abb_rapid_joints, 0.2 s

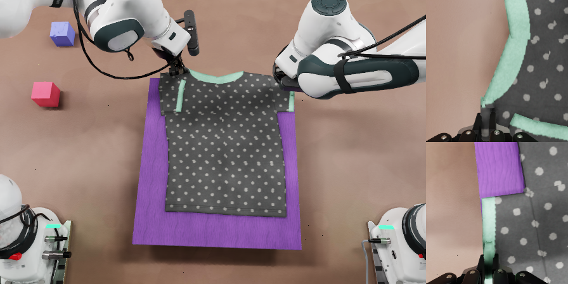R joints 10 8 26 -135 -6 143 -134, 412 -221 118, 0 0 -100, 10 100 0, 12. L joints 20 39 -63 -118 40 141 19, 470 113 123, 2 -22 -97, -99 -11 0, 12. Camera -96 7 1032, 34 1 -94, 0 -100 -1
T_ROB_R: MoveAbsJ [9.6,8.2,26.3,-135.0,-6.1,143.1,-133.8], vmax, fine, tool0;
T_ROB_R: g_MoveTo 11.8;
T_ROB_L: MoveAbsJ [19.8,39.0,-62.6,-117.6,40.5,140.6,18.6], vmax, fine, tool0;
T_ROB_L: g_MoveTo 11.7;

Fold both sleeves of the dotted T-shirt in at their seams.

T_ROB_R: MoveAbsJ [10.0,7.6,26.1,-135.3,-6.2,142.5,-133.6], vmax, fine, tool0;
T_ROB_R: g_MoveTo 0.0;
T_ROB_L: g_MoveTo 0.0;
